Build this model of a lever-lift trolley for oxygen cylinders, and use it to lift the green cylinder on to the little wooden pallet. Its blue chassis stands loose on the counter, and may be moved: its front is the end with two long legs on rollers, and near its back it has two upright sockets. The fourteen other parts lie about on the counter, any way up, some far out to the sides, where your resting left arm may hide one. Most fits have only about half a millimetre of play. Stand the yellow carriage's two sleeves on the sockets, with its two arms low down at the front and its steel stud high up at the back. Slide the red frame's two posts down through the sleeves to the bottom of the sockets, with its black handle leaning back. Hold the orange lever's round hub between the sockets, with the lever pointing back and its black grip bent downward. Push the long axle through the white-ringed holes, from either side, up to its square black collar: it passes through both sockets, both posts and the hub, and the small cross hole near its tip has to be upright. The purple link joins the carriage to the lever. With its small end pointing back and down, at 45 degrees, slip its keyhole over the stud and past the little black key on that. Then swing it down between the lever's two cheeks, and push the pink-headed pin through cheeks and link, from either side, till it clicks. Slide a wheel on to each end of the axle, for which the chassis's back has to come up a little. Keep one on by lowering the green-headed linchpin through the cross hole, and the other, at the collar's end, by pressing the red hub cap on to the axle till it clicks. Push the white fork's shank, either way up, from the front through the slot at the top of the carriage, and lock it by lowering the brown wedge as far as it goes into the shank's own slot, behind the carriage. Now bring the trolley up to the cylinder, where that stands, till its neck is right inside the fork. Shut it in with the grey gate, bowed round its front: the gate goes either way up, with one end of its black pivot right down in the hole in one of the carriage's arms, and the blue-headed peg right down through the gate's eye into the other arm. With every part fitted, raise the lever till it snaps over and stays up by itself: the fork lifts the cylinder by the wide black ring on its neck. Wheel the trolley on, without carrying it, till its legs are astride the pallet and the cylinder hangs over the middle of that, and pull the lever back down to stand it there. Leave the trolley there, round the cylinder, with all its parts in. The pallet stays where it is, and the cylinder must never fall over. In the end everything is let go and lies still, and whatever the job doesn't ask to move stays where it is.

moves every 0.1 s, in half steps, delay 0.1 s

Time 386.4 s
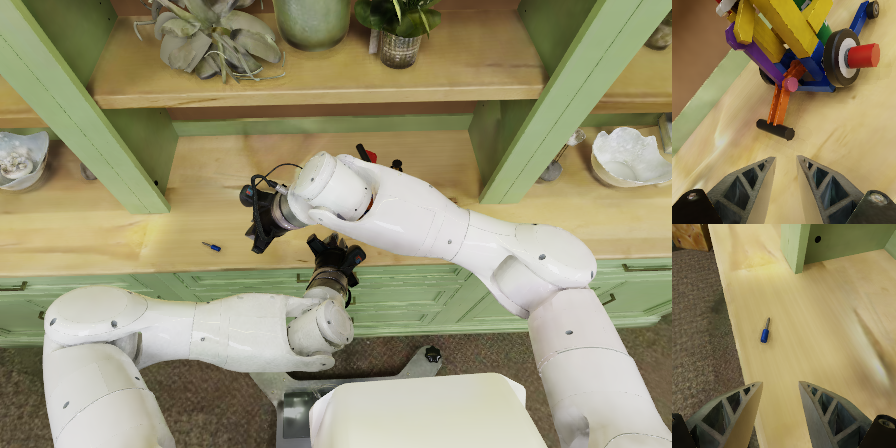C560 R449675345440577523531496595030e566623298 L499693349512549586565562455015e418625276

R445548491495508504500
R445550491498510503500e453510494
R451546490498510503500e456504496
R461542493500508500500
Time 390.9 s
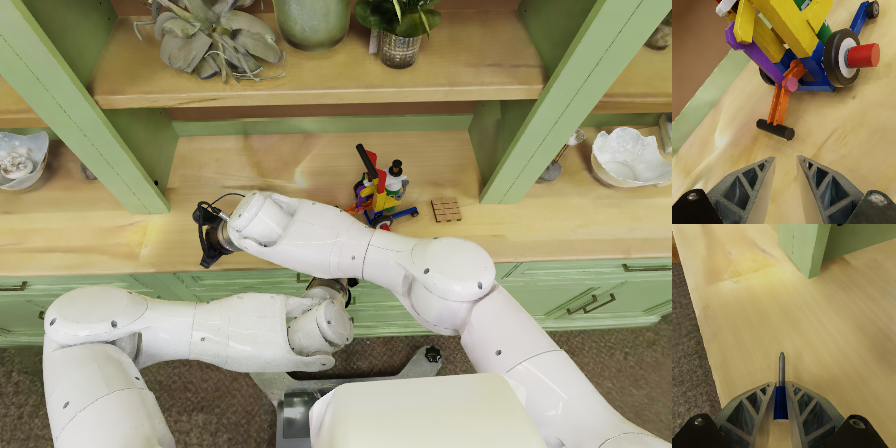C560 R423695346441576528540498591010e538622294 L499693349512549586565562455015e418625276

R519434494512484489491
R527436492514480488491
R538438490516476484491
R528458498512484489491
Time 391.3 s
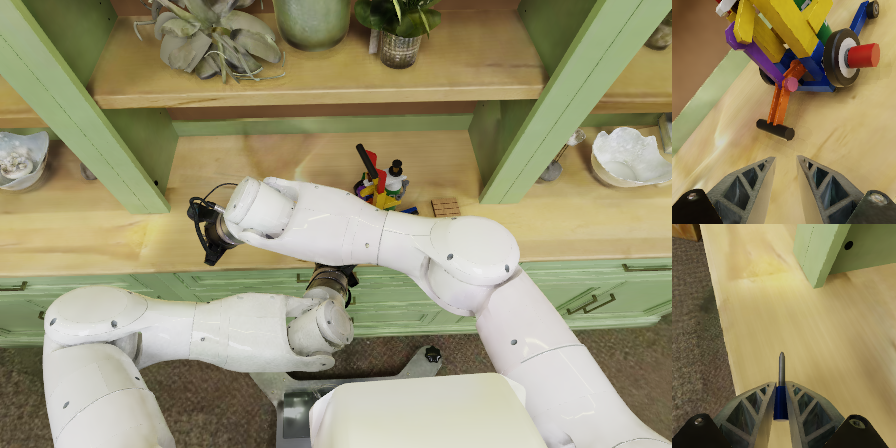C560 R430682344446580527525485596010e544612299 L499693349512549586565562455015e418625276

R534466500514482488491e524436514
R553466498517476483491e534420514
R542470510514486488491
R543476508512486489491
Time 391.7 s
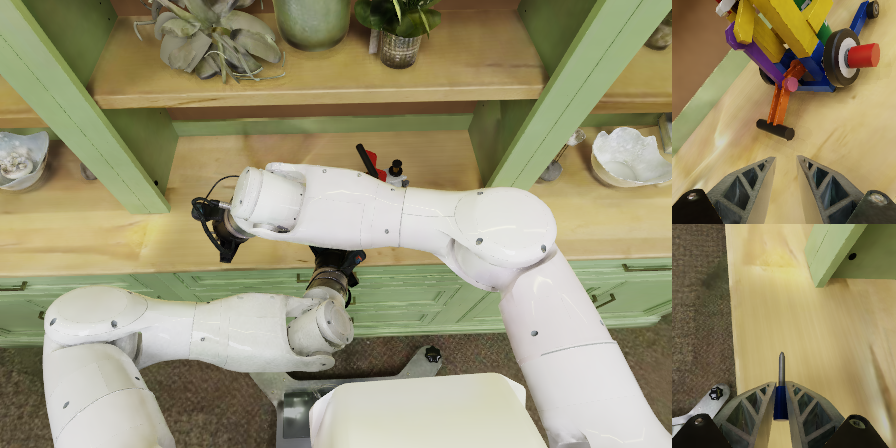C560 R437676344449582528512475596010e549601301 L499693349512549586565562455015e418625276

R558478501514478483491
R547478506511484488491e524440500
R548480509512484489491e524438497
R564480510517478483491
